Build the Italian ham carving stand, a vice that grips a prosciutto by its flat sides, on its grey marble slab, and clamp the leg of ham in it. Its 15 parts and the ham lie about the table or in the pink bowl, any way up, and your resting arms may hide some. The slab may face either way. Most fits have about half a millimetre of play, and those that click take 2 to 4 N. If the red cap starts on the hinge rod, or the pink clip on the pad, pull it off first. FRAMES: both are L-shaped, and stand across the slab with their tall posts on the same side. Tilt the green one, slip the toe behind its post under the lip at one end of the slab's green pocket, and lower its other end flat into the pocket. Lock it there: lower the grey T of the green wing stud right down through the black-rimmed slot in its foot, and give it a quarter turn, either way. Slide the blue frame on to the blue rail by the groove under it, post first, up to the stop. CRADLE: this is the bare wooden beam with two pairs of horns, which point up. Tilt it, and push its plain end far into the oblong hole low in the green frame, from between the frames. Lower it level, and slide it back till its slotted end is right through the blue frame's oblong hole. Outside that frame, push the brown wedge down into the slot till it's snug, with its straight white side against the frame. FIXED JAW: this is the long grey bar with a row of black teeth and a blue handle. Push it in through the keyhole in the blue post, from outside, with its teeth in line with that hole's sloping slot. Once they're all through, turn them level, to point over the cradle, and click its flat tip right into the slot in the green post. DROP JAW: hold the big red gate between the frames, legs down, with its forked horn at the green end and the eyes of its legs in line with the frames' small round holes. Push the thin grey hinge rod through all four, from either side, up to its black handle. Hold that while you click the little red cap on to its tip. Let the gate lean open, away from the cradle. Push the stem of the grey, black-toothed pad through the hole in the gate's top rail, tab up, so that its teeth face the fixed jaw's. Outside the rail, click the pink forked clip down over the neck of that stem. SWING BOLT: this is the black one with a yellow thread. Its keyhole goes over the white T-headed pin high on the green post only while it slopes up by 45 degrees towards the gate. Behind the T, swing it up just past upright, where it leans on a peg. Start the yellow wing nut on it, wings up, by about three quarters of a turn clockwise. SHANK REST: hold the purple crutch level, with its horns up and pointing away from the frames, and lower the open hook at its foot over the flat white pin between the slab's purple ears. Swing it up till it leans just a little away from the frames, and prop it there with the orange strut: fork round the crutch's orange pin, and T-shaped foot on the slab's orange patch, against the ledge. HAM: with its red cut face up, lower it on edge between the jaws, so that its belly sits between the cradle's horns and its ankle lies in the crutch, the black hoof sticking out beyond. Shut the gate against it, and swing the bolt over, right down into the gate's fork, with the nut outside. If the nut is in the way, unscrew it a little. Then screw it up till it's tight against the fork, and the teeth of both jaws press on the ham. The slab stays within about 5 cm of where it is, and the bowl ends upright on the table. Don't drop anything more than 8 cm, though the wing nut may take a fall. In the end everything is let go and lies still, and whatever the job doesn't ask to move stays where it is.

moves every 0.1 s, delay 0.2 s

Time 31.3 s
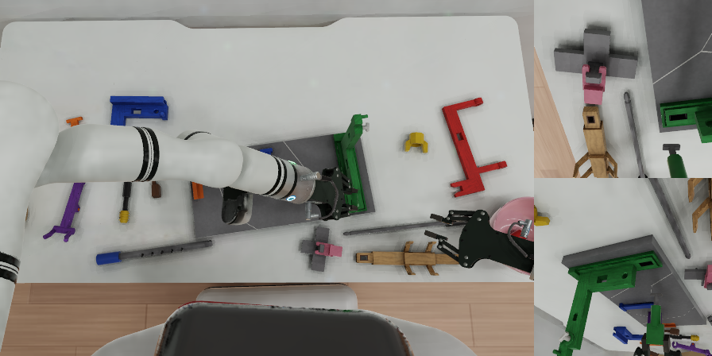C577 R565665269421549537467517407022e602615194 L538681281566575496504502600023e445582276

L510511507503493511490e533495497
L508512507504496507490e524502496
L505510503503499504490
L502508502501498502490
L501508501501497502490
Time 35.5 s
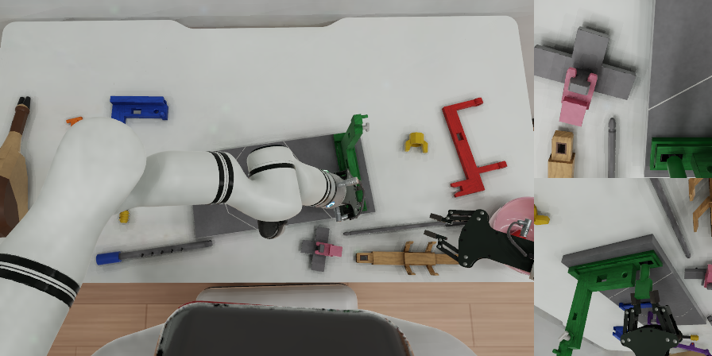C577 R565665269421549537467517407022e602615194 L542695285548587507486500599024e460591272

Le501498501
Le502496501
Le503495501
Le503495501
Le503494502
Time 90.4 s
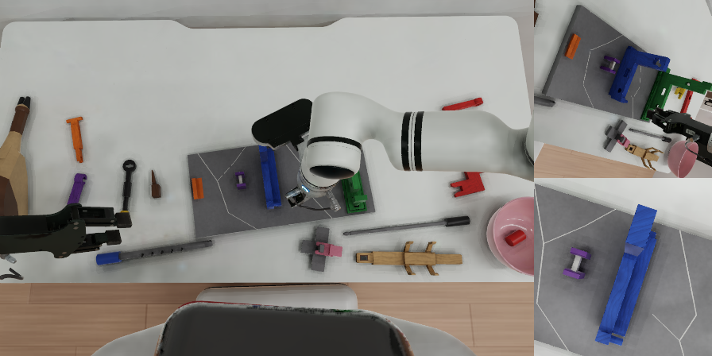C577 R520689284500600500586500551027e568583278 L452633264576565511554429544037e384580202

R529499490500486500500
R525500492500489500500
R525500492500489500500e527502490
R529501490500486501500e532503487
R528502490500490500500
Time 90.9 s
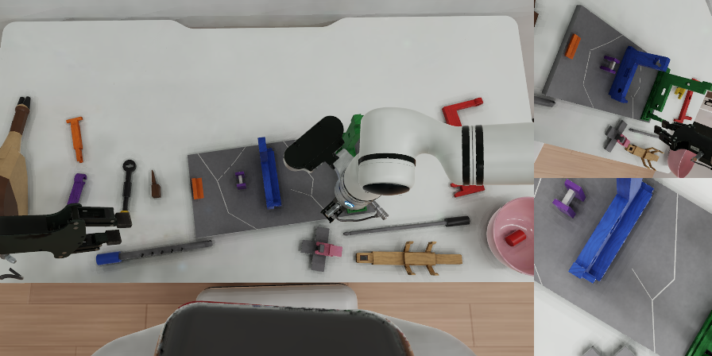C577 R533689280500600500573500569027e581583275 L452633264576565511554429544037e384580202

R528501491500490500500
R529501489500486501500
R528502489500489500500e526501484
R527502489501489500500e526503481
R529502487501487500500
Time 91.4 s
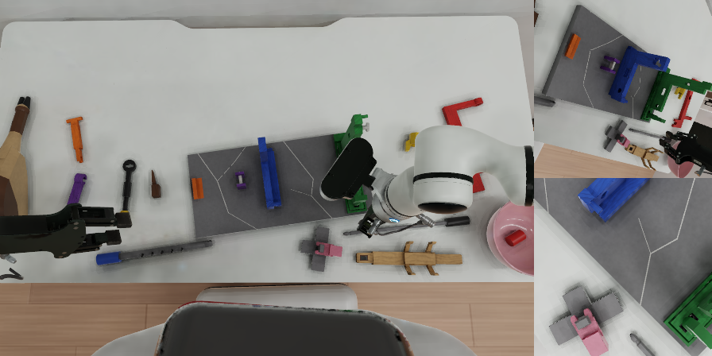C577 R548689274500600500555500584027e595582269 L452633264576565511554429544037e384580202

R529502488500490499500
R528502488500489500500
R529502486500486501500e526497474
R529502486500489500500e524501473
R528503485500490500500
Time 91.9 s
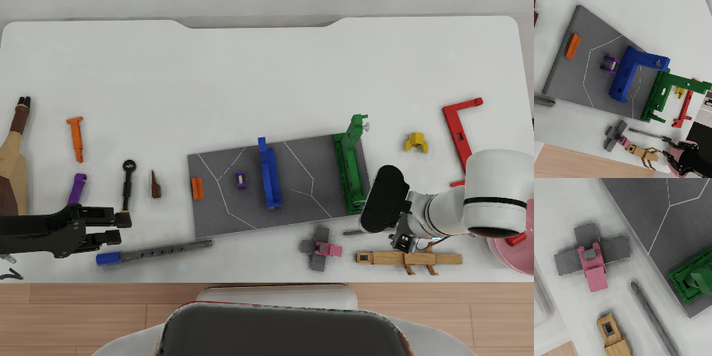C577 R561690268499600500534500594027e606580261 L452633264576565511554429544037e384580202

R527503485500489500500
R526503485500490499500
R514501493500494500500e511502482
R511501494500495500500e510504482
R511502492500496500500
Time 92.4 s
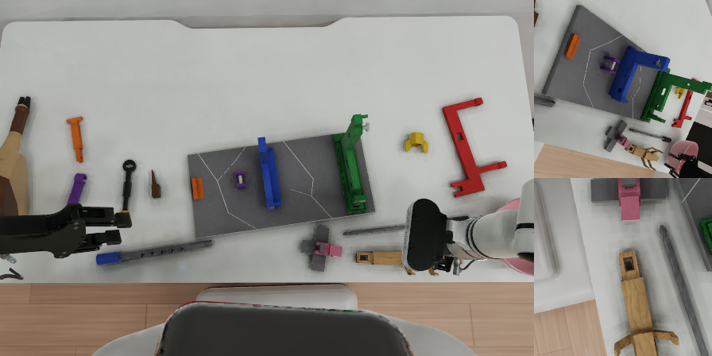C577 R574691262500600500515500599027e616577250 L452633264576565511554429544037e384580202

R513502491500495500500
R509501494500495500500
R508501495500497500500
R506501496500497500500e505502488
R507501497500497500500e505503487
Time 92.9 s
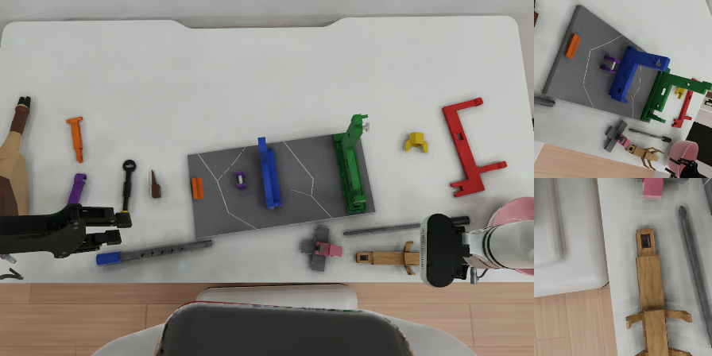C577 R579692258500600500506500600027e619577244 L452633264576565511554429544037e384580202

R506502496500498500500
R506502495500497500500
R505501498
R502500499
hold
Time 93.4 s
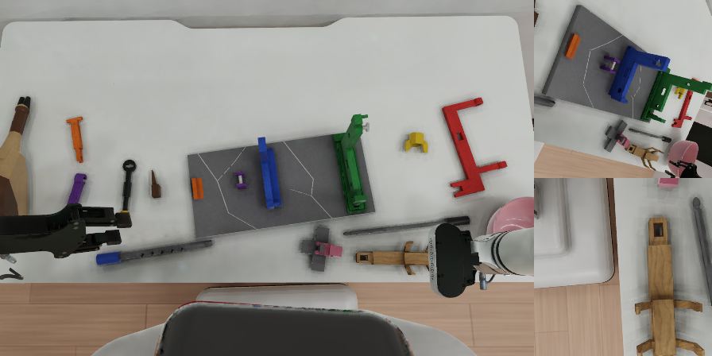C577 R582693256500600500501500600027e621577240 L452633264576565511554429544037e384580202

hold
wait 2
R492510502500500501513
R485521502500501501513
R480527500500500501508
R481526499
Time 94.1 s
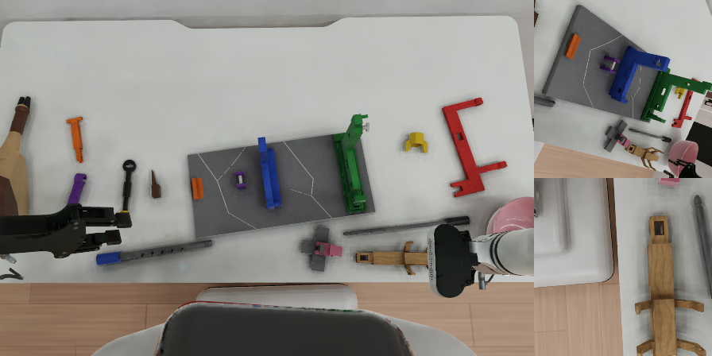C577 R581695257500600501501499600034e620579240 L452633264576565511554429544037e384580202

R488517499
R492515499e496520494
R495515499499501501500e496520492
R494515498
R495513499
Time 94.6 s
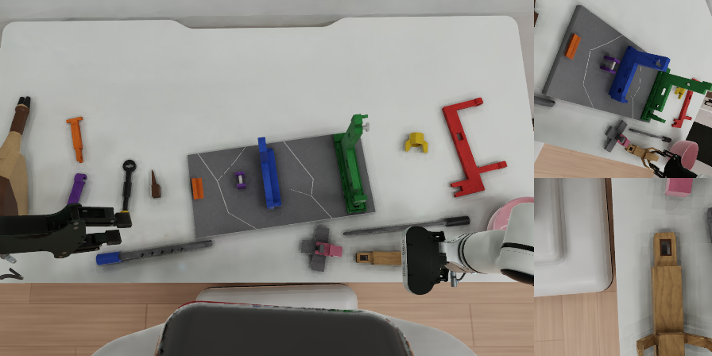C577 R575705257499600501500499600039e617591241 L452633264576565511554429544037e384580202

R495509499
R497508499
R499508499
R499506499e498509494
R499506499e498509493
